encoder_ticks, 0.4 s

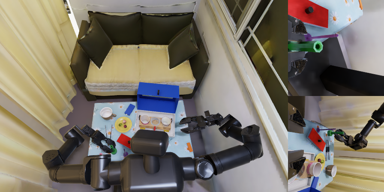R joints 70 -104 -25 -91 -68 -46 62, 330 -248 252, -4 95 -32, 100 4 1, 36. L joints -20 68 -48 -86 24 -33 -82, 237 250 116, -41 -71 -58, -87 50 1, 20. Camera -143 45 1392, 54 -3 -84, -5 -100 1
2843,867,1767,1014,1274,1530,2751,36,1823,2816,1497,1075,2326,1667,1112,20

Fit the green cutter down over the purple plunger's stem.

2843,867,1767,1014,1274,1530,2751,36,1783,2913,1527,861,2401,1793,1091,3
